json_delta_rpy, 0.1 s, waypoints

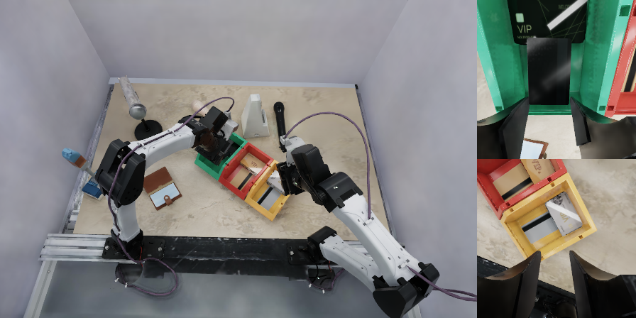R 189 -197 168, 57 26 -78, 42 -91 0, 40. L 325 60 65, 30 -21 -93, -59 -80 -1, 53. Camera -164 -41 950, 48 1 -88, 2 -100 1

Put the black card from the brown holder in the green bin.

{"right": {"position": {"x": -0.2, "y": 0.8, "z": -0.1}, "rotation": {"roll": 0.1, "pitch": -0.2, "yaw": 0.4}, "grip": 0.46}, "left": {"position": {"x": -7.5, "y": 6.6, "z": -18.7}, "rotation": {"roll": 1.2, "pitch": 1.8, "yaw": -0.3}, "grip": 0.41}}
